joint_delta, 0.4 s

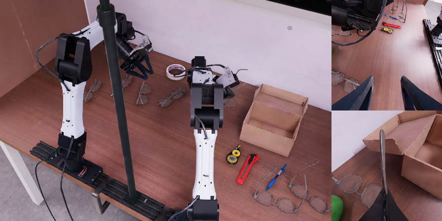R joints 27 137 112 -40 55 68, 534 -118 115, 60 -60 -53, -76 -65 -11, 3. L joints 6 111 103 -92 53 91, 349 154 246, -2 -81 -58, -98 -10 16, 39. Camera -430 -374 1021, 60 35 -72, 50 -87 0

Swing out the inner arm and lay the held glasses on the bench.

R502512469523528487497 L517502507492516457501
